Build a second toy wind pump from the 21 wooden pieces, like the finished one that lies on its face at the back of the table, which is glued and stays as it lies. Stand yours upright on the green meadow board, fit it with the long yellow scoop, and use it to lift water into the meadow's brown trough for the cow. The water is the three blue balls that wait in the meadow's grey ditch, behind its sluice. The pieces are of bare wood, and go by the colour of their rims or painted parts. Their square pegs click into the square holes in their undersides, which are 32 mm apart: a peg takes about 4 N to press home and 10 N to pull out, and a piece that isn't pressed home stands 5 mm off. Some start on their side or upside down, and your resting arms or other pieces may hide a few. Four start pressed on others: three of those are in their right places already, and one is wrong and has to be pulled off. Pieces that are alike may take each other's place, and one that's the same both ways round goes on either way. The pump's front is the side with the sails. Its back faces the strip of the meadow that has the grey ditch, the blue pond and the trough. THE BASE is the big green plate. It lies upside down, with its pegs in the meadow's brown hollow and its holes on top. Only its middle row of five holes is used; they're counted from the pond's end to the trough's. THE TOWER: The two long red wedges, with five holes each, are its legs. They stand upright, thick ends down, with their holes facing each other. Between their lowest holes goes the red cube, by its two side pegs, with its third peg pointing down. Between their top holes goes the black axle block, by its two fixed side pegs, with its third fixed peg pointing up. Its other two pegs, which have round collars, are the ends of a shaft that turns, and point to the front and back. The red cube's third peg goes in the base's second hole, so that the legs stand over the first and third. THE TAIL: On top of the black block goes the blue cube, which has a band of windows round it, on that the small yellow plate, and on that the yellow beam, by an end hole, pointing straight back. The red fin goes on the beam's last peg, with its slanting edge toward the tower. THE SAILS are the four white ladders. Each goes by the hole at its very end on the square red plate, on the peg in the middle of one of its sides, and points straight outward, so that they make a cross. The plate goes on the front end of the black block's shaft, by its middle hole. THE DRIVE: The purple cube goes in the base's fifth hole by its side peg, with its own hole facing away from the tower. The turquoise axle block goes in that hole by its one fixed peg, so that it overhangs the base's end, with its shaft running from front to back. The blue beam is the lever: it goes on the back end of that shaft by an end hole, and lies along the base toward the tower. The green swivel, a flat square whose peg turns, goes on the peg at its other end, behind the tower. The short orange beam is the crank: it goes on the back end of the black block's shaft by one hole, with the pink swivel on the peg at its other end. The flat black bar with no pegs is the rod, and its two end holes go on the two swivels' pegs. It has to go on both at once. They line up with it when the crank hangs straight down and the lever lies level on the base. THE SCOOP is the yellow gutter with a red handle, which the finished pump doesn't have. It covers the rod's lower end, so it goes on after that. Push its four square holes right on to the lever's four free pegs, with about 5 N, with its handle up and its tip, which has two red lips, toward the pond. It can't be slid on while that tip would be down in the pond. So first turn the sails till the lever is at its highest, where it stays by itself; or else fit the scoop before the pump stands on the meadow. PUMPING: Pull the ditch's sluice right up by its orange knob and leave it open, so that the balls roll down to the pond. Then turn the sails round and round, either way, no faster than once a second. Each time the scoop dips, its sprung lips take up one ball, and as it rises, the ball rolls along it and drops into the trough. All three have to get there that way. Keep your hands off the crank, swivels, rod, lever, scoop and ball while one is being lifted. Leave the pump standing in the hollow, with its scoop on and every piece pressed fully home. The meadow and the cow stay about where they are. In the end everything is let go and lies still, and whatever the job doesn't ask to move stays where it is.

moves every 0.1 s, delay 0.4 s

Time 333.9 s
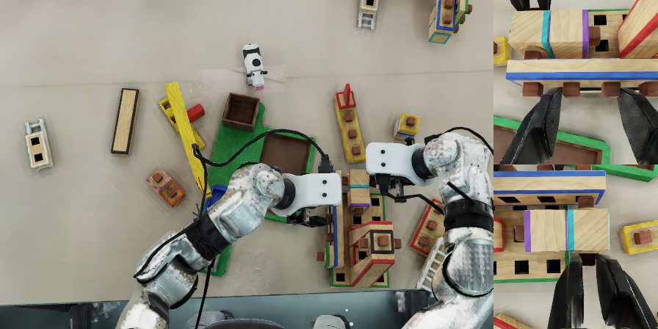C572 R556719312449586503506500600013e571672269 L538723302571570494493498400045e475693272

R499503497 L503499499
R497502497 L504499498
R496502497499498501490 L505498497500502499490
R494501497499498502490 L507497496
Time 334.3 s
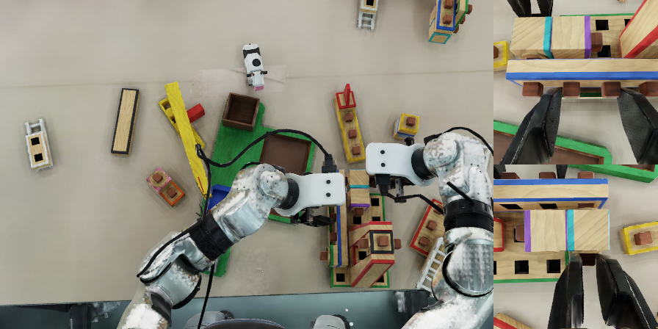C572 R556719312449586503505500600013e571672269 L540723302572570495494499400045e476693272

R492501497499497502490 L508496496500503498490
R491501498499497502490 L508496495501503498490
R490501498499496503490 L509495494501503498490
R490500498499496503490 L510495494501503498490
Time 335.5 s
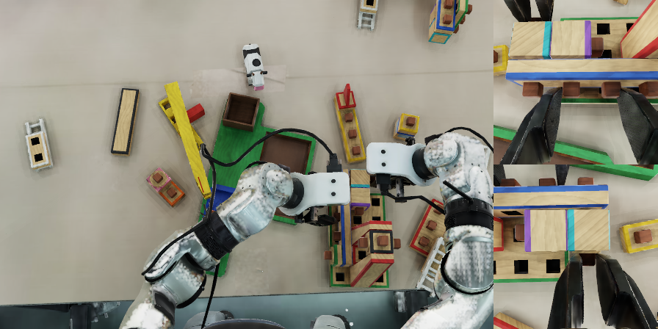C572 R556719312450586503506500600013e571671269 L541723302571570495494498400045e478692272

R490500497499496502490 L508495494501503497490
R489500497499496503490 L508495493501503497490
R489500497499496503490 L508495493501504497490
R490500497499496503490 L508495494501504497490
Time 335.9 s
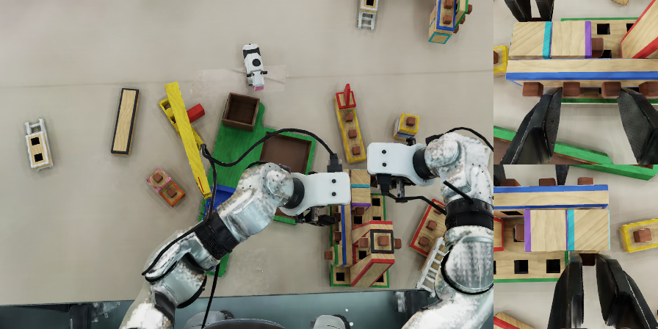C572 R556719312449586504506500600013e571671269 L541723302571570495494499400045e478692272

R490500497499496503490 L508495494501504497490
R493500498499497502490 L506496495501503498490
R496500499499498501490 L504497496
R499500499 L502498497501502499490
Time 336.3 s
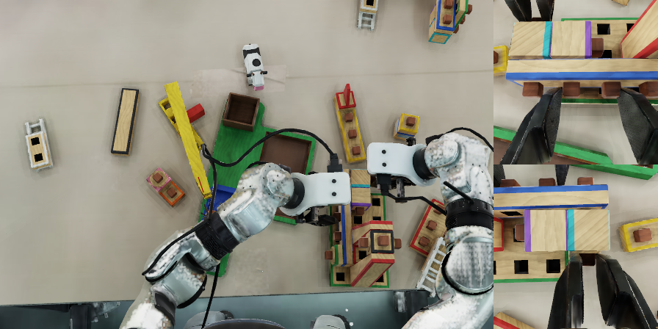C572 R556719312450586504507500600013e571671269 L541723302571570495494499400045e478692272

R501500500499499500490 L501499498501501500490
L501499497
L501499498
L501499498
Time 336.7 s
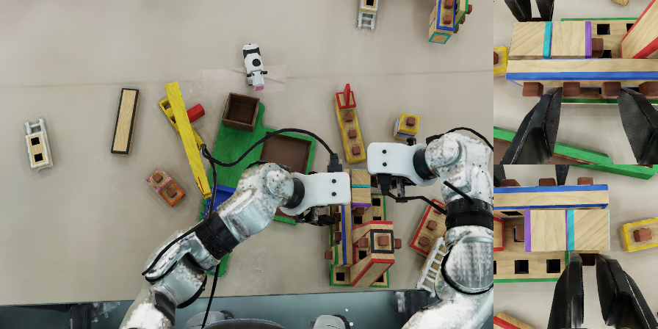C572 R556719312449586503507500600013e571671269 L541723302571570495494499400045e478692272

L502499497
L502499497
L501499497
L501499497
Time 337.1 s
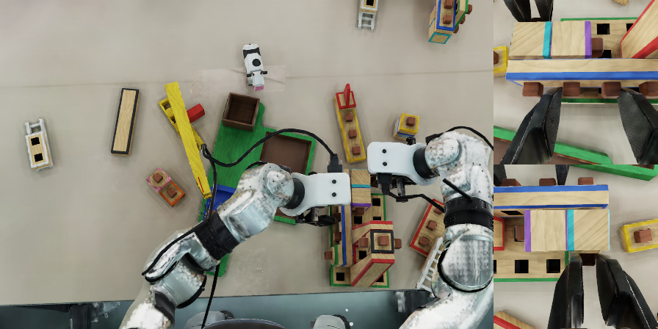C572 R556719312449586502505500600013e570671270 L541723302571570495494499400045e478692272

L502499498
L502499498
L501499498500501500521
L501499499500501500521
L501499500500500499517
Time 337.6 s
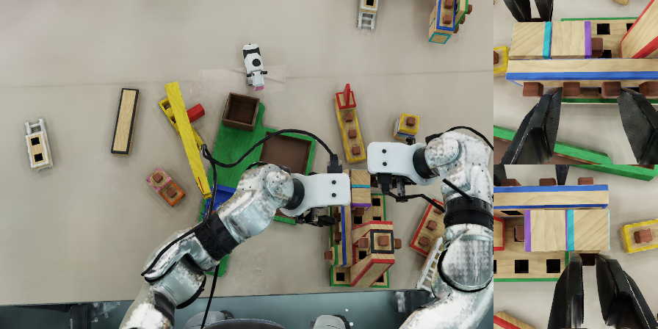C572 R556719312449586502505500600013e570671270 L541723302571570496494500400045e478692272

R498500499
R498500499
R498500499
R498500499
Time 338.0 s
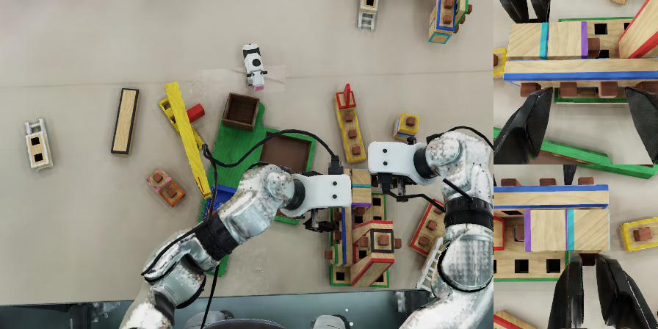C572 R557719312449586503506501600013e570671270 L541722302571570495493501400063e478692272

R498500499
R498500499
R498500499
R498500499
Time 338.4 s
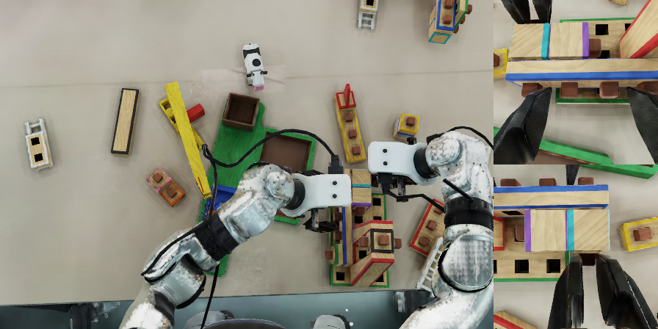C572 R557719312449586503506501600013e570671269 L541722302571570496493501400064e478692272

R498500499
R498500499
R498500499
R498500499
R498500499500499500525
R498500499500499500525
R498499500500499500518
R499497502 L499501500
R499497502 L498502500
R498497502 L498502501
R499497502 L498501501
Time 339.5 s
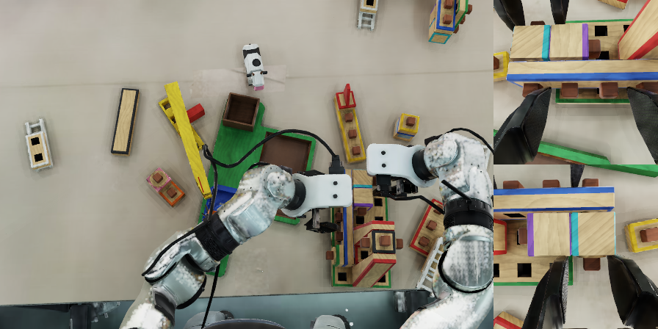C572 R556720311450586501506502600035e570672269 L542722301572569495493501400065e478692272

R499497502 L487491499
R499498501 L477481498500500501500
L480482498
R502501500 L478483495501501502500
R503501499 L475481490502502502500
R502501499 L469477488503503502500
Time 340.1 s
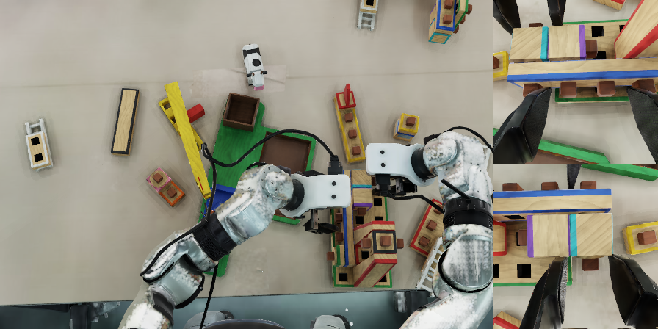C572 R556719311449586501504501600036e570671269 L540720301572569494492500400065e476692272

L469477484503504502500
R502500499 L470478482504505502500
L471478480504505502500
L478484487503503501500
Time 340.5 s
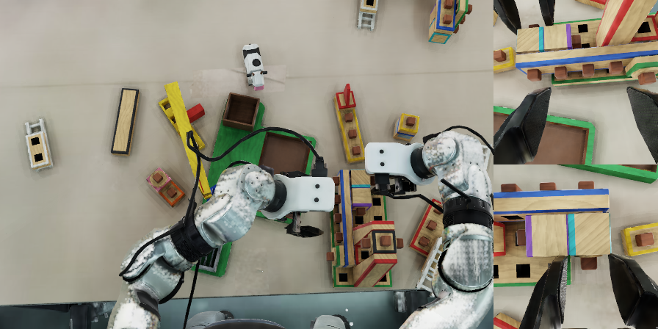C572 R555719312449586502505501600036e570671270 L533713297571570493488502401065e469691273

L476485489504505502500
L472483489507507503500
L469482488508509503500
L470484490510512503500e468479494
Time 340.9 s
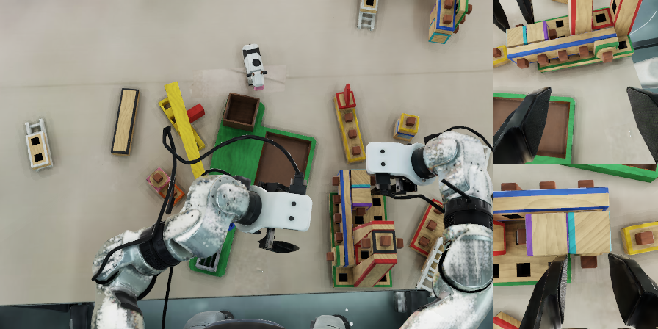C572 R556719312449586502505501600036e570671269 L523705290569572489479505402065e460689273

L468487493511515504500e466477491
L470491496511517504500
L473495497511519504500
R501500500 L474496503512518504500
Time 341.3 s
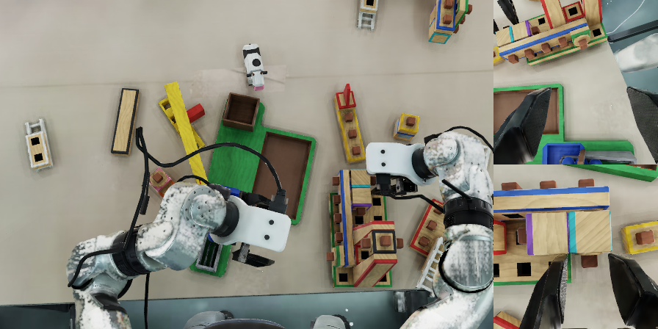C572 R556719311449586502505501600036e570671269 L514700284565575486467511406065e452685272

L473498507512516504500e480484488
R502494500 L474499509513516504500e482483488
R503488499 L474500508512517504500
R506475498504500500500 L477500507511517503500
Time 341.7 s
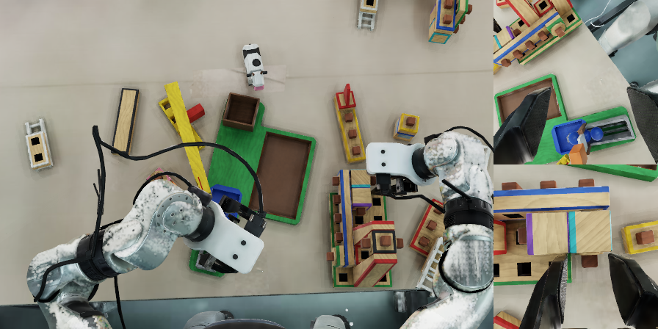C572 R556719311449586502505501600036e570671269 L504697280556580481445520419065e442679269

R509466498509500500500 L476500509511515504500
R505472499508499500500e512476486 L481500510509509503500e492488493
R502476498513498501500e512478482 L480500510509509504500e492486493
R506478494517498500500 L478501508509512503500
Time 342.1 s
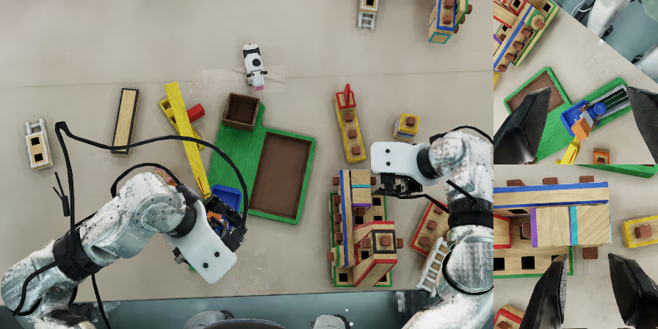C572 R558716311450586502506501600036e572669268 L495697281547586480426527439065e437674265

R510479490520499499500 L475501508511515504500
R504479493521497500500 L474500510512516504500
R504481493522497499500 L475500510512517504500
R505481493523497499500 L475502509511517504500
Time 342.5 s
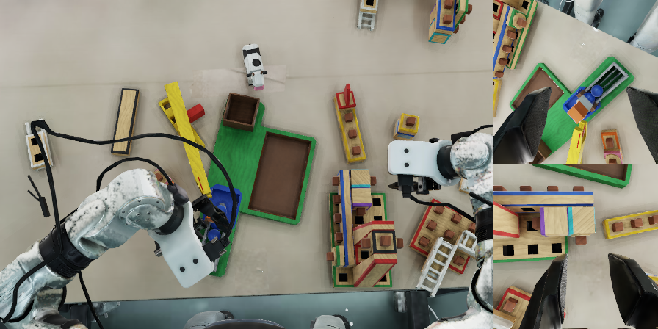C572 R561706311450586512506489599036e577662263 L489697282541590482416529454065e435672264

R504481492524497499500 L475503510511516504500
R503482490524497499500 L476504511511516504500
R502485486524497499500 L477506514512516504500
R501488483523497499500 L478508517512515505500
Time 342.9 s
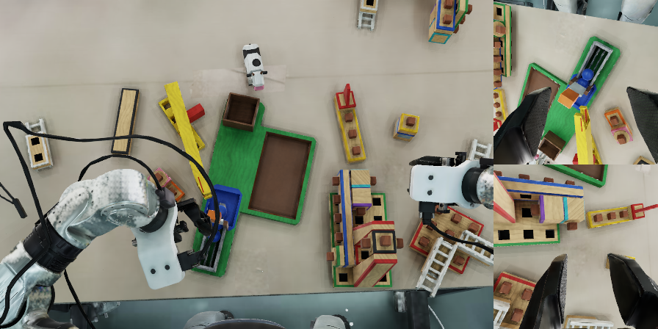C572 R567699306451579537507461592036e582655249 L481697285531594487406529483065e434667262

R499491479522497499500 L480510521513515505500
R498493476522498499500 L482511523513515505500
R497496472522498499500 L483514526513515505500
R496499469521498499500 L484516527513515505500
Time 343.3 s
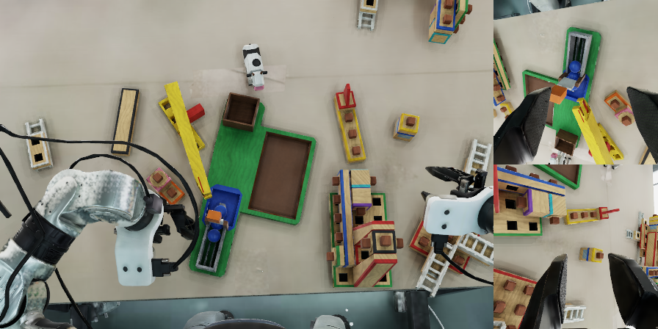C572 R570693302452565559506435576036e583650238 L474699287525597492404525510065e434665262

R495502465520498499500 L488517526515512508500e509508509
R496505475512498499500 L488511520510506505500e503481501
R497507486503498500500 L488504514504502503500
R498506483507499499500 L481511519505506505500
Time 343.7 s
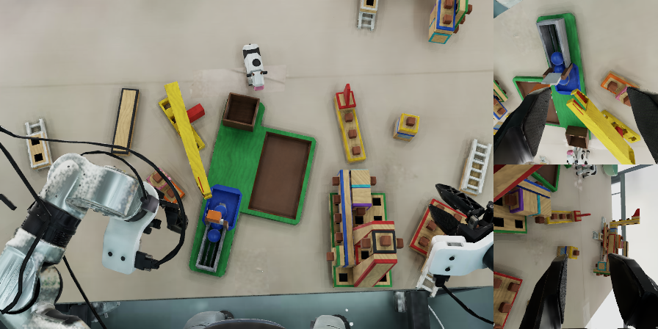C572 R570690294453544576505415553036e581646229 L471704294519598501409517537065e437665266

R497504473514500499500 L484522521506511506500
R495502469518499498500 L484521527511512507500
R493495479517497498500 L487511525510508505500
R494494483515497498500 L489507524510505503500
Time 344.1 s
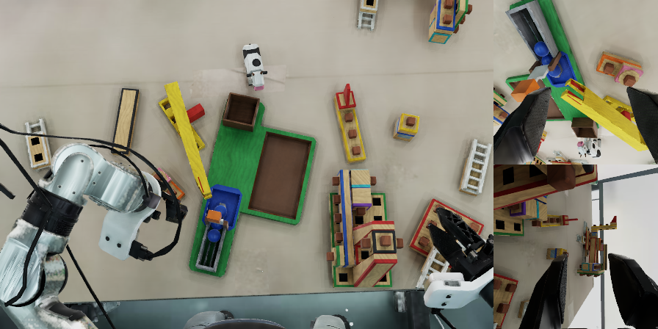C572 R570690287452531582504407537036e579644226 L471706300518598509414511550065e440662268

R497500482510499499500 L491507520509505502500e498493498
R498505481507500499500 L493507518508505502500e499491498
R498506483505500500500 L492507515506503502500
R498506487 L493505511504501501500
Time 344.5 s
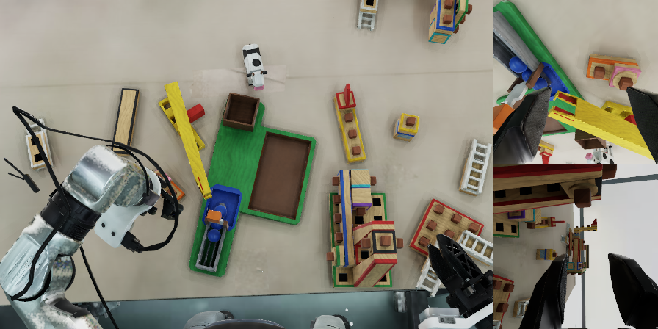C572 R569690280452515586503402518036e578641228 L468714305514598512423504564065e441663269

R497505490501500500500 L494503510504500501500
R495505491501500500500 L494503509504499501500
R494505491502500500500 L494505509503499500500e500493499
R493505492502500500500 L494506510503499500500e501492499
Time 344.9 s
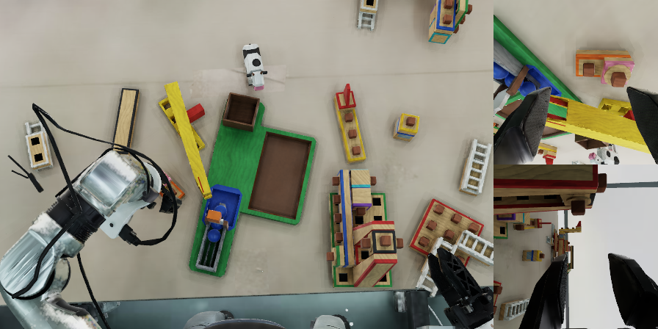C572 R568690276452504587502400506036e579641229 L468717309514598516428498570065e441662269

R494505493 L494505508502498500500
R496505494 L493503506502497500500
R498505494 L495498507503497499500
R499504495 L495497506503497499500
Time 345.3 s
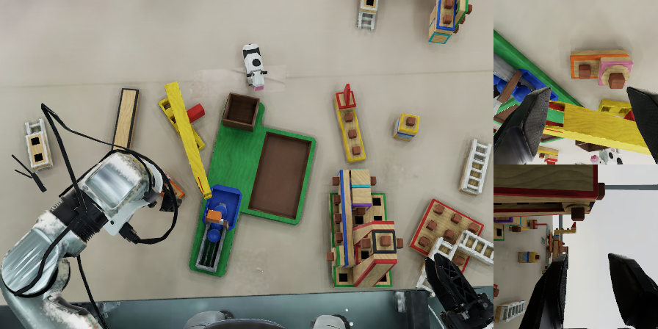C572 R567690274452500588502400501036e579642229 L467719310513597518431495572065e441661270

R499505495 L494497506502497499500
R499504495 L494497506502497499500
R499504496 L496497505
R499502497 L497498503
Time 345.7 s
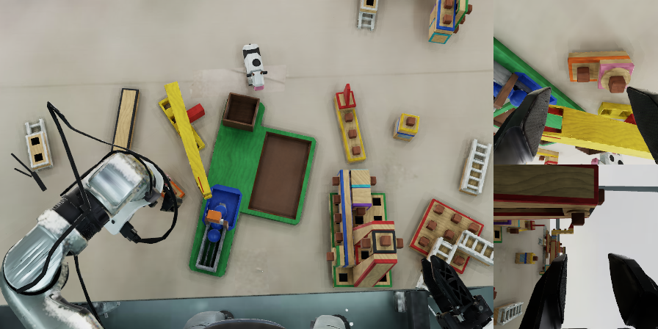C572 R566690274452498588501400499036e579642229 L467720310513597518431495572065e442660270

R500501498 L498499502
hold
hold
hold
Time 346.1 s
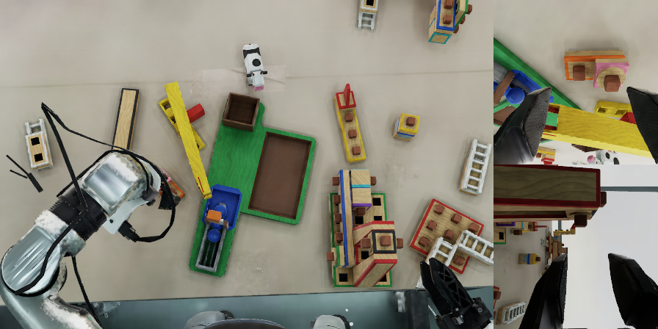C572 R565691273452499587502400500036e579642229 L467720311513597520430495571065e441660270

R493501506501499499500 L499510504501500500517
R488502511501498499500 L499517506501499500517
R485502514501497499500 L499520508502499501508
R489500512 L499514506
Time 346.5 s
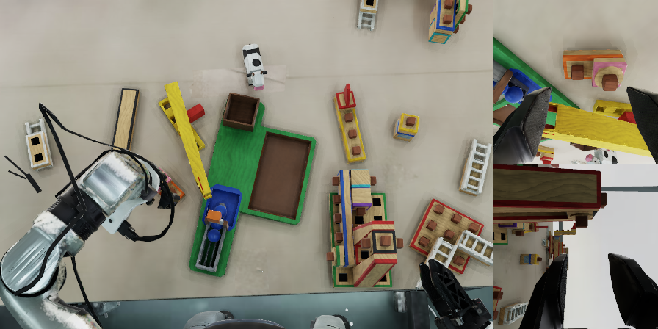C572 R565691273451500587502400501036e579643229 L466720311514597520429495571065e441661270

R491499510 L500511505
R491499509 L500510503e504497503
R492499508 L500510502e505496503
R493499508 L500510500
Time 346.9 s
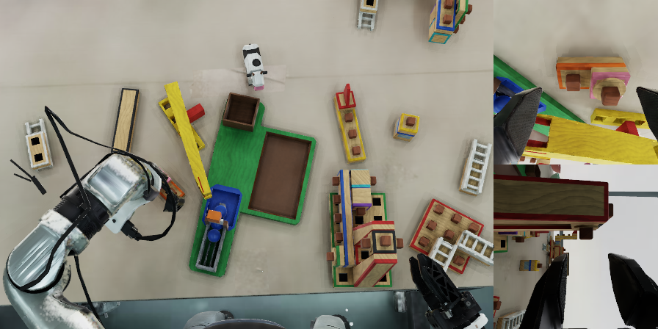C572 R562692275449501586501400501036e580643229 L466725313514597521429495570081e442663270

R493498507 L502510499
R493498507 L502509500
R493498507 L502509499
R495498506 L501506500
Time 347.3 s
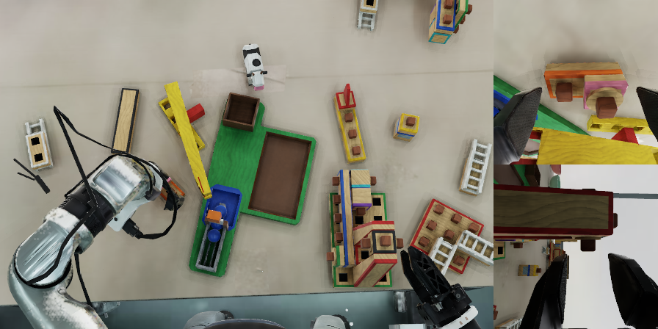C572 R559692277449501586500400501036e580643229 L466728315512597523429492570081e443663271

R497498504 L501503500
R498499503
R498499503
R499498503 L500501498
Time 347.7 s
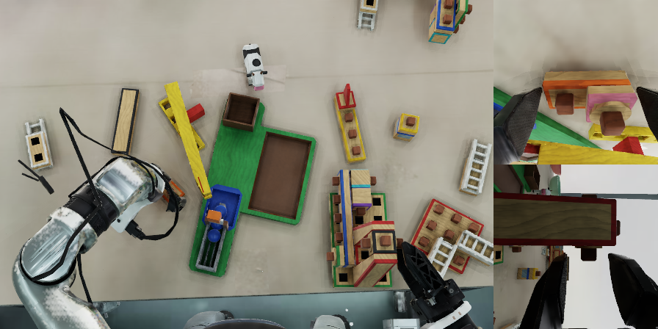C572 R557692279449501586500400501036e580644230 L466731315512597523429493570081e444665272

R499498502 L500501498
R499498501
hold
R500499501500500500463
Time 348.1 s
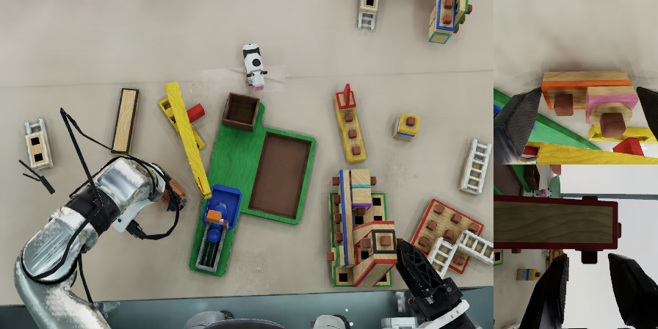C572 R557693279449501586500400501036e580644230 L466732315512597523429493570081e444665272

R500500501500500500463
R500500500500500500479
R500500500500500500487
R500500500500500500487
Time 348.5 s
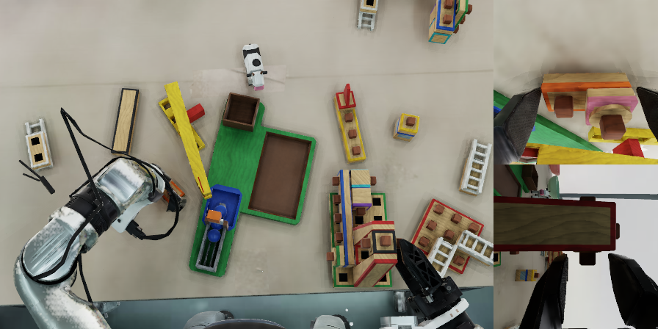C572 R556692280449500586501400501036e580644230 L466732315512597522429493570081e444665272

R500500500500500500487
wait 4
L500500500500500500460
L500500500500500500460
L500500501500500500460
L500500501500500500460
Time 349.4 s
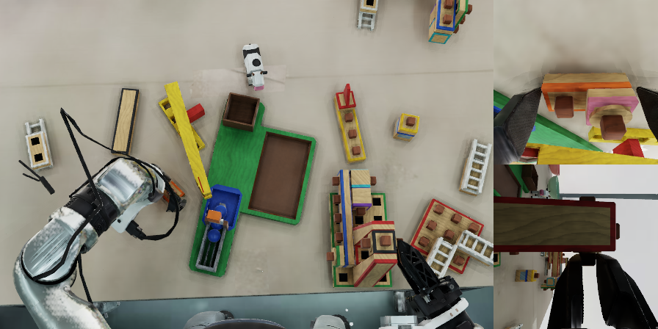C572 R556692280449500586501400501013e580644230 L466732315512597522429493570081e444665272

L500500501500500500460
L500500501501500500460
L501485500500499499490
L502470498499499498490
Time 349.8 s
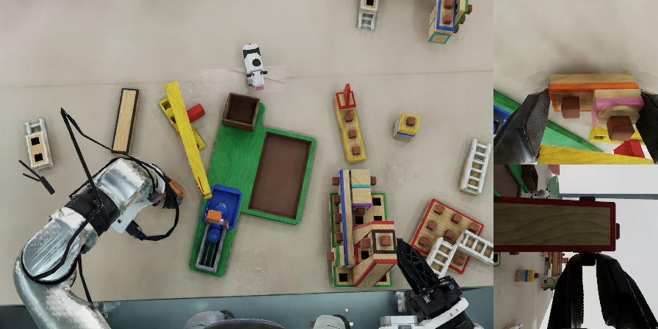C572 R556692280449500586501400501013e580644230 L466732314513597522429493570064e444665272

L508457492496497491490
L513455486493495485490
L516458483491493481490
L518460482491493480490
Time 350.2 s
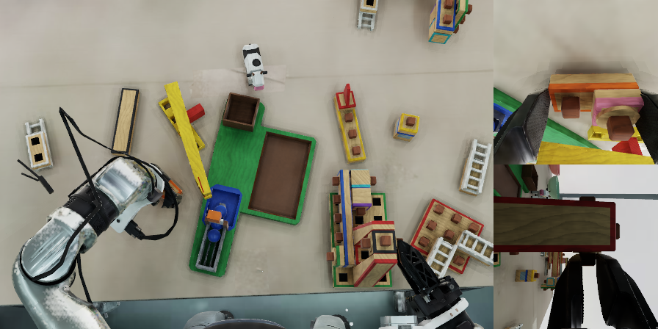C572 R556692280449500586501400501013e580644230 L466729315512597523428493569064e443664271

L519462482491493480490
L519462483491493479490
L521463483491493479490
L520463484491493478490
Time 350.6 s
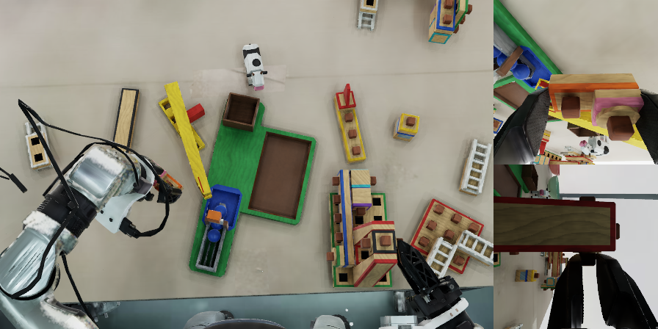C572 R556692280449500586501400501013e580644230 L469714311526595518423509563064e441657268

L522466483491493478490
L523468484491492479490
L528471483491493478490
L531474483491493478490
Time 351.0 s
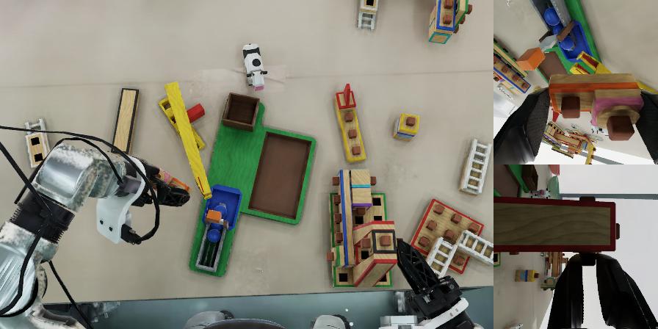C572 R556692280449500586501400501013e580644230 L474702305546588512422534553064e438653264

L535481483491493478490
L538486483491493478490
L541491484491493478490
L543494485491492478490
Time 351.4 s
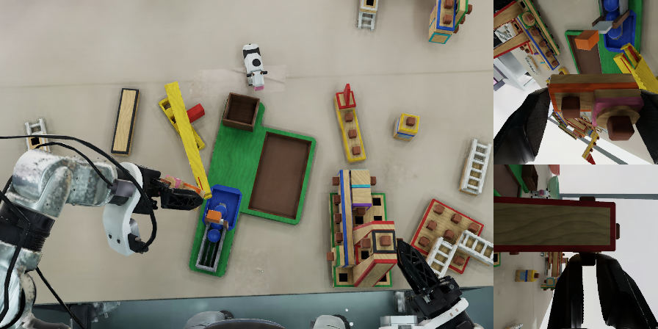C572 R556692280449500586501400501013e580644230 L481693300565576510428556541064e435653261

L530496490494495485490
L529497491494494485490
L533500491494494484490
L530500490494495486490
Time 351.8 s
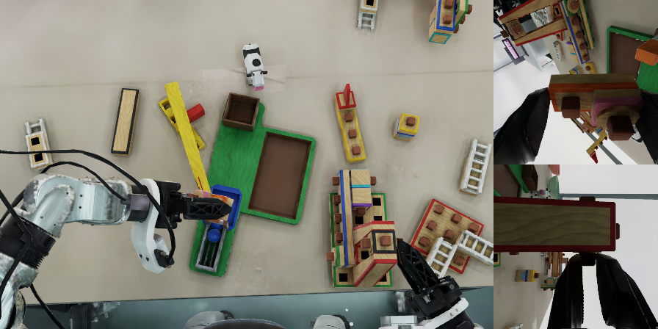C572 R556692280449500586501400501013e580644230 L494690295580559510441575529064e433654258

L532499491495495486490
L535501491494493484490
L531502491494494485490
L530501493495493485490
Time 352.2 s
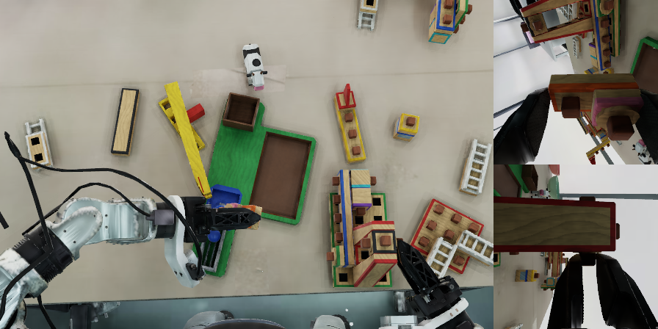C572 R556692280449500586501400501013e580644230 L503691291588547512452585520064e432657258

L533502492494493485490
L530502492495495487490
L526500495497494488490e515530511
L524500495498495489490e516531509
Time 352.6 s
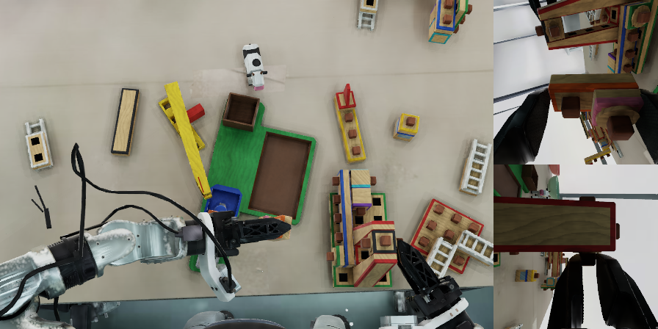C572 R556692280449500586501400501013e580644230 L515693288593533514465593512064e434662262

L524498494499496490490
L517496498500496493490
L514496498500497495490
L512496498500498496490
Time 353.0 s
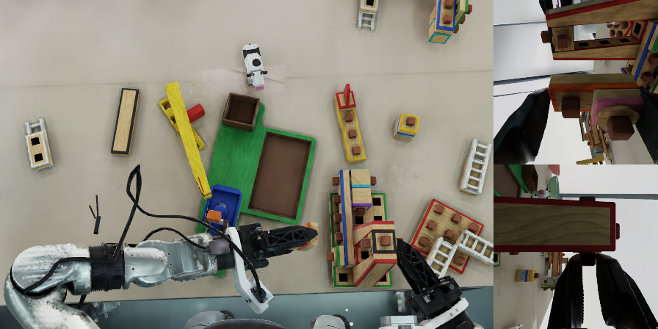C572 R556692280449500586501400501013e580644230 L527696285596518519481598501064e440672268

L511497497501500497490
L509498499501500497490
L508498499
L508498498500499498490
